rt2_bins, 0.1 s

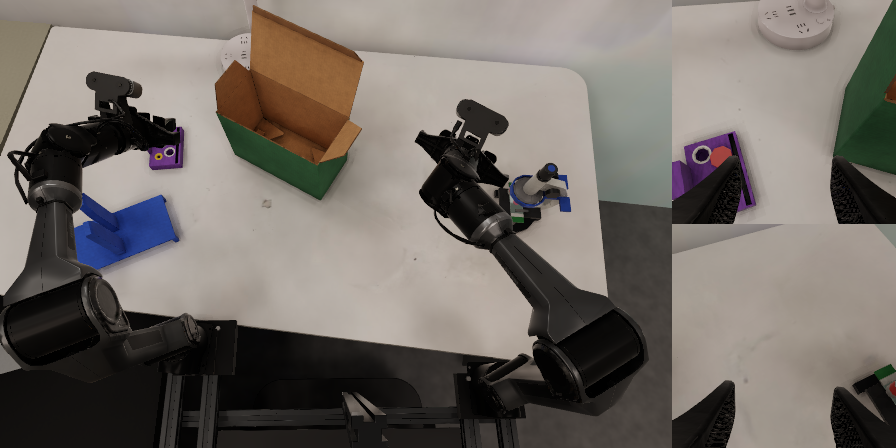R 389 -189 215, 68 -30 -67, -43 -90 -2, 51. L 384 387 208, 71 -13 -69, -14 -99 5, 47. Camera -23 2 878, 34 4 -94, 12 -99 0

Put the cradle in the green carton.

0 125 117 127 128 128 119 122 119 137 126 128 132 137 132
